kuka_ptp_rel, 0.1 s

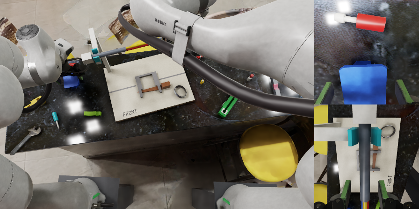R joints -10 9 44 -105 -7 111 111, 504 6 312, 0 0 -100, -95 -30 0, 40. L joints 7 17 5 -139 -3 156 3, 479 412 30, 0 0 -100, 25 -97 0, 85. Camera 75 5 917, 32 2 -95, 4 -100 -1

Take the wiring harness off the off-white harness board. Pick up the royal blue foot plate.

R: PTP_REL {A1 0.05, A2 -0.05, A3 -0.09, A4 -0.08, A5 0.08, A6 0.03, A7 -0.06}
